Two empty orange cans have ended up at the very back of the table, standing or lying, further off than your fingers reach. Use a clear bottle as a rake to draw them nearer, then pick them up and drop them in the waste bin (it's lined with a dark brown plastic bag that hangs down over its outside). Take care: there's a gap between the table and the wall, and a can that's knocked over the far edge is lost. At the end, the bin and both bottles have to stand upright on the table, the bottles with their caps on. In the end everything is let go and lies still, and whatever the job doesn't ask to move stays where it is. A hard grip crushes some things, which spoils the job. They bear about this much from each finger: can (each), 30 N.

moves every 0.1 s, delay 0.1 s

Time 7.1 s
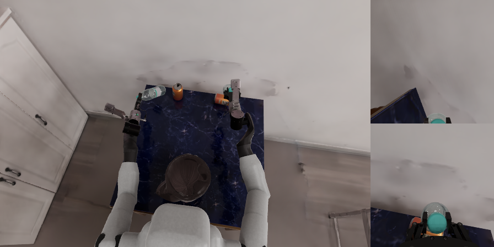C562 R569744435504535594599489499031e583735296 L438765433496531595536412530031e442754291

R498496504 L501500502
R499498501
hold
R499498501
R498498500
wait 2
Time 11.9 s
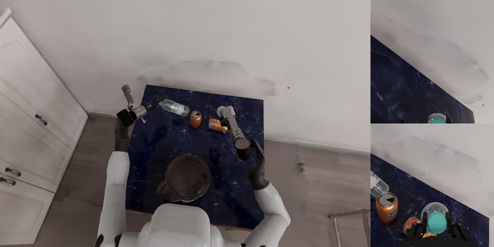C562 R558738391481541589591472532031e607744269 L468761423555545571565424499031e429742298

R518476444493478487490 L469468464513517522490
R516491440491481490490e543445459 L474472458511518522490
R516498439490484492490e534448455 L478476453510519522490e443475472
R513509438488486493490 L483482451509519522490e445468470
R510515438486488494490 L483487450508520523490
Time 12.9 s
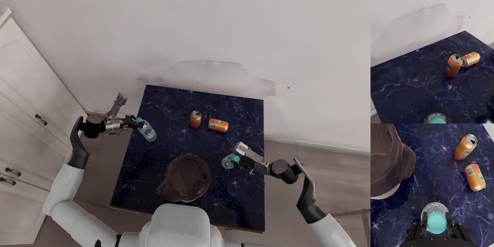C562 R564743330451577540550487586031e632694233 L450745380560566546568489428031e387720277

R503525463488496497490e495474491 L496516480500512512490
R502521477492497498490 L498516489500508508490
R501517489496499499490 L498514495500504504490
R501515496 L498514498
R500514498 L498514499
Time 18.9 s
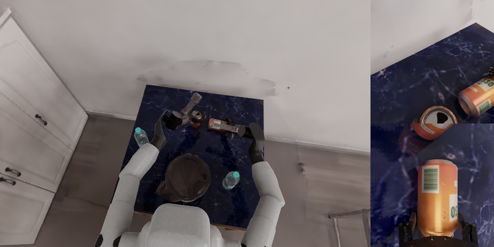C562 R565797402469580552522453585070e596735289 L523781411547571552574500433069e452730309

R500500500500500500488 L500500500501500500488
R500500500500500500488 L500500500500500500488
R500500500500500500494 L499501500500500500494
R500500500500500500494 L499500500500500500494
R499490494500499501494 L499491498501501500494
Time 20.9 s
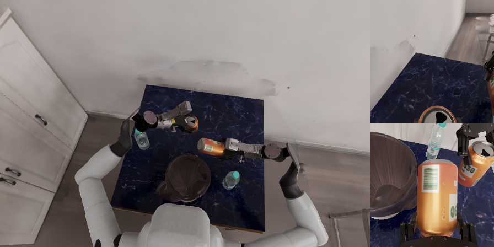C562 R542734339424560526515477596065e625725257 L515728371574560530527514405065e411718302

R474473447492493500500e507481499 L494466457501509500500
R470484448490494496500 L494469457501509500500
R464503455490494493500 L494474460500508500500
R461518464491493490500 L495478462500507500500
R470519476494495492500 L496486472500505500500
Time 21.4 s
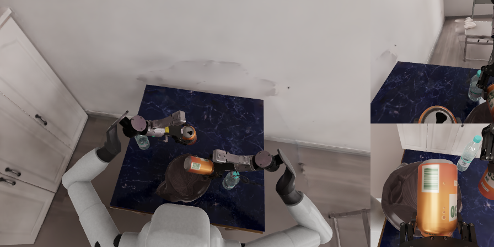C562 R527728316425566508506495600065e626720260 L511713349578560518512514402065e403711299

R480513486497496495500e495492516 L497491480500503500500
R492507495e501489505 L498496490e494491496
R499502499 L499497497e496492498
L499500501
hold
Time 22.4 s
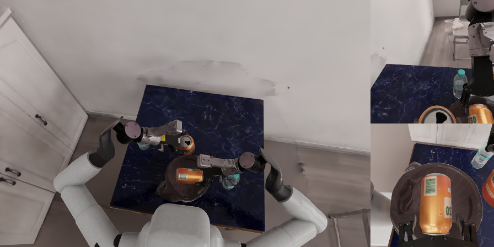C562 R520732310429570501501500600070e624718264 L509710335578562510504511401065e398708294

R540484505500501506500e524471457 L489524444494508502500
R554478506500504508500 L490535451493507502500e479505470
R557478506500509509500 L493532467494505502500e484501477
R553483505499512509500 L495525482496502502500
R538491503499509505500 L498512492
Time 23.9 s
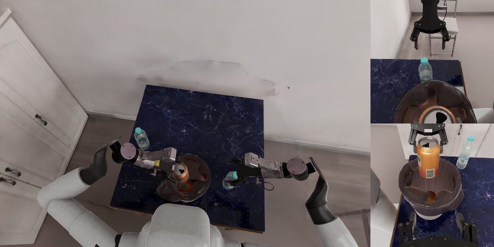C562 R549720310418556510512499599070e632694230 L503723311576564494491500400067e387709281

L481493499499502496500
L466488502499499494500
L457484505500497493500
L465487505500496495500
L477491504500496497500
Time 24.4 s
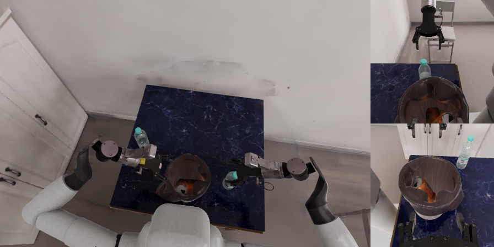C562 R549720310418556510512500599070e632694230 L490718312582557493491500400070e381706269

L490495501
L496498501
hold
hold
hold
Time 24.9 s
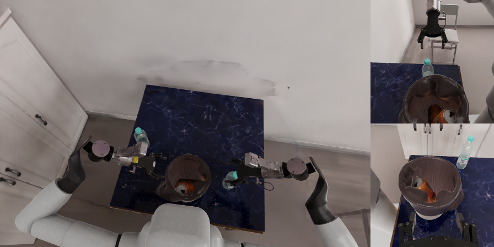C562 R549720310418556510512500599071e632694230 L486716313583556495494500400070e379705263

hold
hold
hold
hold
hold
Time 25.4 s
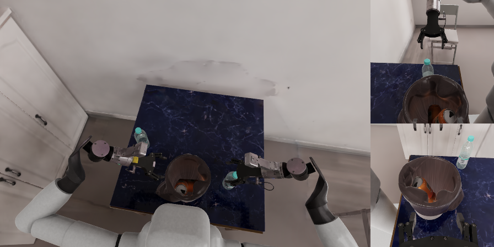C562 R549720310418556510512500599071e632694230 L486716313583556495493500400070e378705263

hold
hold
hold
hold
hold
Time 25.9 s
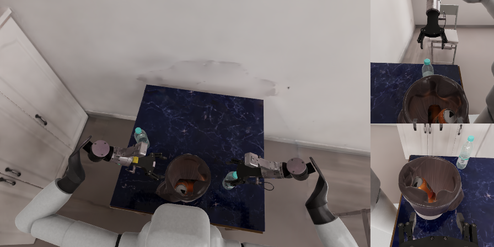C562 R549720310418556510512500599071e632694230 L486716313583556495493500400070e378705263

done
